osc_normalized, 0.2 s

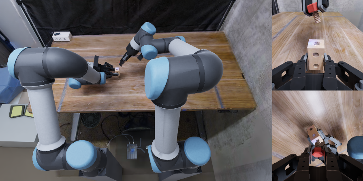R 562 88 162, -5 57 -82, -85 41 33, 23. L 558 142 65, 1 -94 -35, -100 -1 0, 28. Camera -145 -2 947, 53 1 -85, -3 -100 -3

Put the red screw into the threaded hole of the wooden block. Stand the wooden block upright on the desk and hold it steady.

[-0.008, 0.063, -0.043, -0.018, -0.248, 0.324, 1.00, 0.000, 0.000, 0.000, 0.000, 0.000, 0.000, 0.99]
